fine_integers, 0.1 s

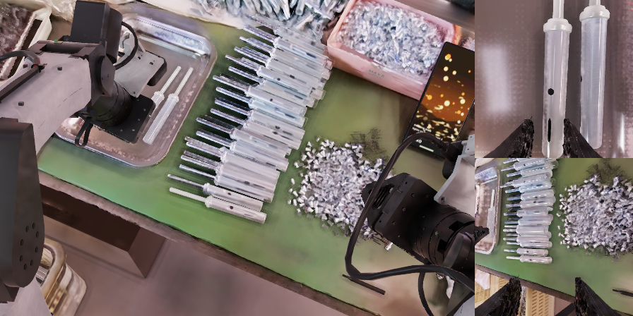R 348 -81 189, 40 56 -73, 8 -81 -58, 40. L 371 289 26, 26 -2 -97, -4 -100 1, 23. Camera 74 -32 813, 36 18 -91, 44 -90 0
34756,-8142,18853,-24612,625,-5440,3976,37090,28948,2601,30946,-595,4068,2297

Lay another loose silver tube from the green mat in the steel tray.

34750,-8147,18840,-24612,623,-5456,4002,36849,28164,9209,31022,3233,5808,2266
